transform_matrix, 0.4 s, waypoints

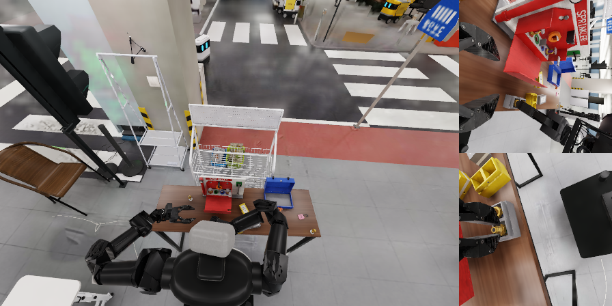R 304 16 104, 25 -8 -97, 29 96 0, 15. L 357 186 161, 23 -88 -41, -96 -27 3, 62. Camera -45 -56 1357, 62 2 -79, 5 -100 1
right matrix: -0.923 0.292 0.250 0.304 0.282 0.956 -0.077 0.016 -0.262 0.000 -0.965 0.104; gripper: 0.015
left matrix: 0.132 -0.963 0.234 0.357 -0.387 -0.267 -0.883 0.186 0.913 0.026 -0.408 0.161; gripper: 0.062

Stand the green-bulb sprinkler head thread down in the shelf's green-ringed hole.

right matrix: -0.923 0.292 0.250 0.304 0.283 0.956 -0.074 0.015 -0.260 0.003 -0.965 0.112; gripper: 0.000
left matrix: 0.131 -0.964 0.232 0.357 -0.387 -0.265 -0.883 0.186 0.913 0.026 -0.408 0.162; gripper: 0.063
